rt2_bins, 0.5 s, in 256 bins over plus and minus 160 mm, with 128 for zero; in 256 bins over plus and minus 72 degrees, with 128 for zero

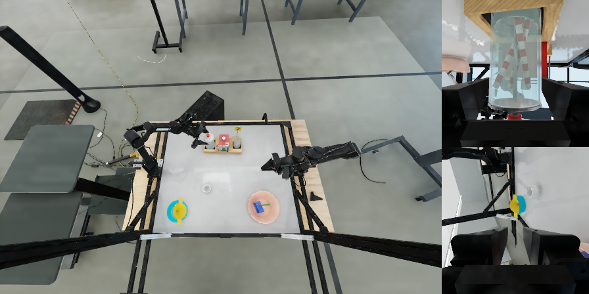R -47 -202 220, -19 92 -33, -2 -34 -94, 19. L 191 104 106, -22 -85 -48, 97 -24 -3, 67. Camera -295 0 1026, 42 2 -91, 0 -100 -3

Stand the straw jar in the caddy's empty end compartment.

0 128 128 128 128 128 128 190 127 128 128 128 128 128 0
